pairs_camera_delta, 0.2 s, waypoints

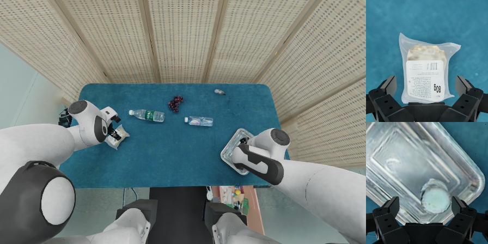R 334 179 811, -4 39 92, 8 92 -38, 75. L -404 67 841, -3 38 93, 77 60 -22, 85. Camera 891, 2 -38 -93

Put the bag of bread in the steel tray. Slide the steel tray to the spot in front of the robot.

R: position x=+43 y=-43 z=+2 rotation rx=-5.5 ry=+4.4 rz=+17.2 grip=-35 | L: position x=+0 y=+0 z=+0 rotation rx=+0.1 ry=+0.0 rz=+0.0
